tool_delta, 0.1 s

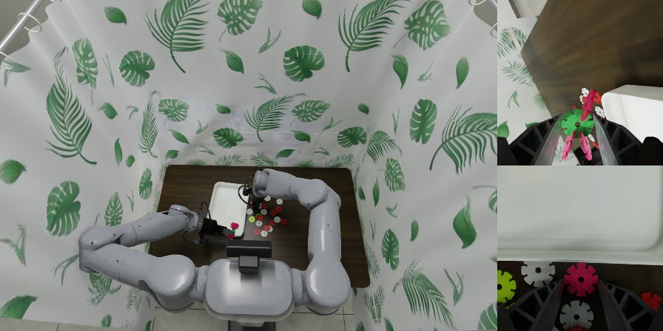R 6 1308 575, -21 98 4, 14 -1 99, 31. L -90 1205 401, 81 58 -2, -53 75 39, 31. Camera 1320, -1 85 52, 100 1 0

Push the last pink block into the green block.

R501499492500500500493 L479509500500500500494
